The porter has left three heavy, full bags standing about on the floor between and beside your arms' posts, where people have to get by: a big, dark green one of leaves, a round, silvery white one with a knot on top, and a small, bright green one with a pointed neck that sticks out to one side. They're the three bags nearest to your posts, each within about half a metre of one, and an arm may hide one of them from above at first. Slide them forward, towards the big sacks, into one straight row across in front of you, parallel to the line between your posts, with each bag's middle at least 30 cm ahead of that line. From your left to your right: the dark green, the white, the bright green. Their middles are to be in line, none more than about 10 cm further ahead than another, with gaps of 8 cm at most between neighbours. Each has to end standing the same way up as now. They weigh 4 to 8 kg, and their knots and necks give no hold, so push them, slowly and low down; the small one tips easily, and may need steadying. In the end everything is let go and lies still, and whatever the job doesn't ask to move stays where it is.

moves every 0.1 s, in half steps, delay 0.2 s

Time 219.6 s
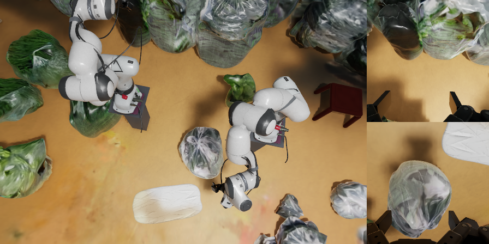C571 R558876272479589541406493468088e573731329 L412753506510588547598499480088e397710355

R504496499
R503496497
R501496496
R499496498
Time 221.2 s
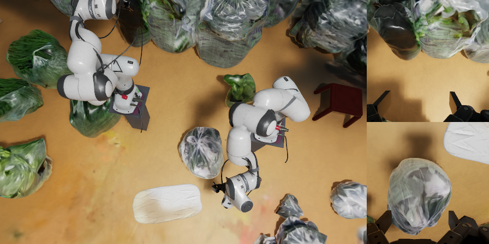C571 R559876273478588542406493466088e574731328 L417754506512588545596500473088e394708358

L612518532495550516500e445432592
L631522531495556518500e448426610
L646528526496562520500e455424625
L665534518496568522500e467422638
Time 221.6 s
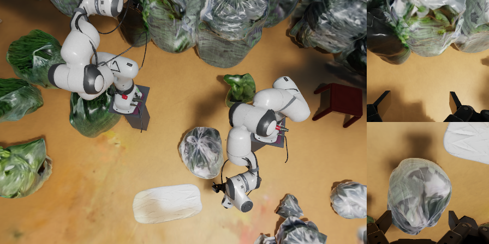C571 R559876273478588542406493466088e574731328 L433756508517590540588505452088e386702367

L680542506497572524500e481424648
L696548490499578525500e500426657
L709556473499582525500e520430661
L719566451502588527500e544436662
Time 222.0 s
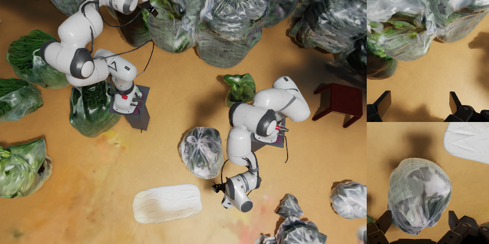C571 R559875273478588542406493466088e574731328 L459762506520592533565512425088e381692385

L725574429502590527500e570444659
L729584400504594528500e595452646
L729594373509598529500e620462631
L722602344511600528500e642472609
